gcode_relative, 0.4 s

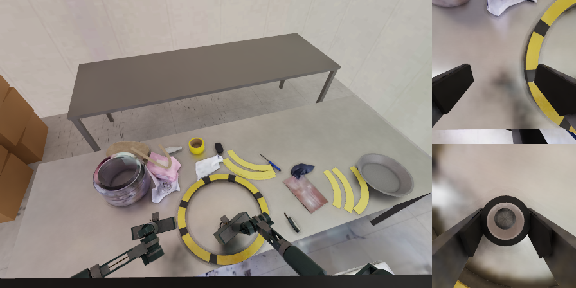R 428 -42 45, 31 25 -92, 61 -79 0, 47. L 405 238 140, 36 10 -93, 26 -97 -1, 76. Base. Camera 109 -1 1034, 64 0 -77, -1 -100 0

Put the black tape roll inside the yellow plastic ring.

T1 G91 G1 X1.4 Y1.2 Z-0.3 A0.1 B-0.2 C0.2 S3.2
